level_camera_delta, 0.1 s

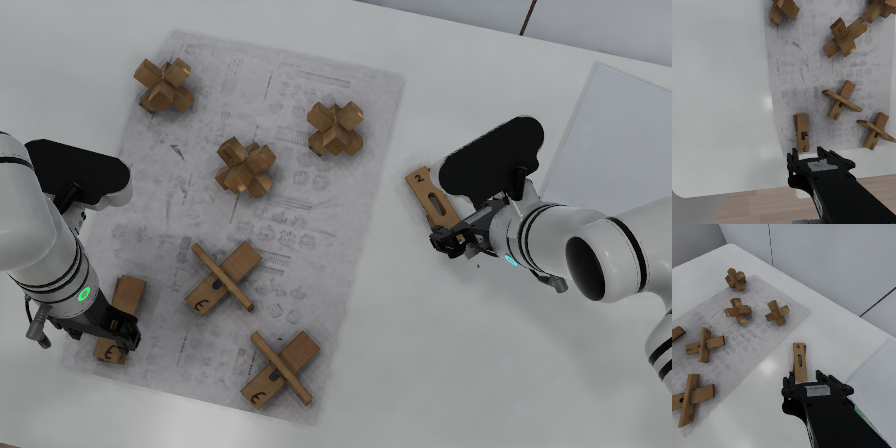R 135 892 275, -21 91 35, 85 0 53, 46. L -240 887 154, -4 99 -13, 96 0 -28, 45. Camera 949, 0 96 29, 100 0 0

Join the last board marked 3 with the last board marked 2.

R498511501500501500501 L499513498500500500501
